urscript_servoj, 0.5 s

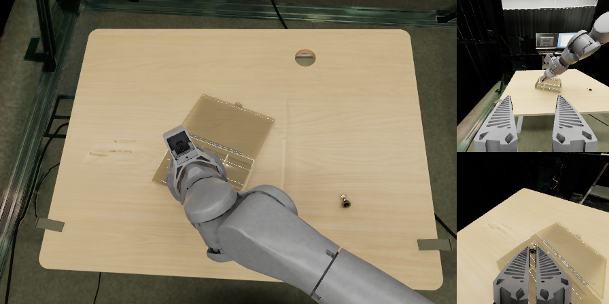R joints 15 -3 -81 -60 90 -39 -34, 664 184 44, 55 33 -77, 52 -86 0, 16. L joints 128 -3 -9 -164 -6 16 -7, 337 256 182, 93 -2 -36, -2 -100 -1, 119. Camera 392 23 783, 35 9 -93, 6 -100 -7
servoj([0.2636, -0.0438, -1.4108, -1.0519, 1.5728, -0.6745, -0.5929]) # right
rq_move(222) # right
servoj([2.2422, -0.0452, -0.1605, -2.8551, -0.0984, 0.2795, -0.1203]) # left
rq_move(3) # left

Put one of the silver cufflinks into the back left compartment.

servoj([0.2627, -0.0179, -1.4260, -1.0001, 1.5521, -0.6560, -0.5589]) # right
rq_move(235) # right
